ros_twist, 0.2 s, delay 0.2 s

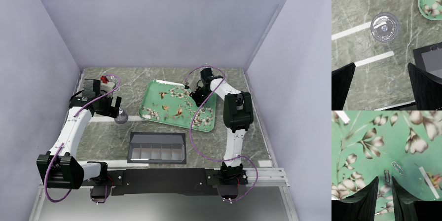R 426 -207 27, 19 34 -92, 85 -53 -2, 21. L 290 275 168, 54 -16 -83, -29 -96 -1, 86. Camera -178 6 948, 52 -1 -86, -1 -100 1

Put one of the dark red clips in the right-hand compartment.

right_twist: {linear: {x: -0.002, y: 0.000, z: 0.001}, angular: {x: 0.00, y: 0.00, z: 0.00}}
right_gripper: {position: 0.020}
left_twist: {linear: {x: 0.000, y: 0.000, z: 0.000}, angular: {x: 0.00, y: 0.00, z: 0.00}}
left_gripper: {position: 0.086}
